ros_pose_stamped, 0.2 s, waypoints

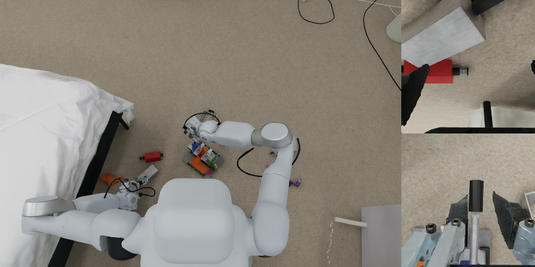R 533 64 173, 30 40 -87, 79 -61 0, 28. L 274 358 90, 47 10 -87, -19 98 1, 101. Camera 43 -14 1495, 34 0 -94, 1 -100 0
right_pose: {position: {x: 0.5333, y: 0.0639, z: 0.1731}, orientation: {x: -0.866, y: -0.427, z: -0.232, w: 0.115}}
right_gripper: {position: 0.0277}
left_pose: {position: {x: 0.2736, y: 0.3579, z: 0.0896}, orientation: {x: -0.089, y: 0.964, z: 0.030, w: 0.249}}
left_gripper: {position: 0.1005}

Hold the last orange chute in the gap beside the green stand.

right_pose: {position: {x: 0.5331, y: 0.0636, z: 0.1731}, orientation: {x: -0.863, y: -0.431, z: -0.236, w: 0.118}}
right_gripper: {position: 0.0282}
left_pose: {position: {x: 0.2651, y: 0.3874, z: 0.0848}, orientation: {x: -0.091, y: 0.964, z: 0.031, w: 0.249}}
left_gripper: {position: 0.1007}
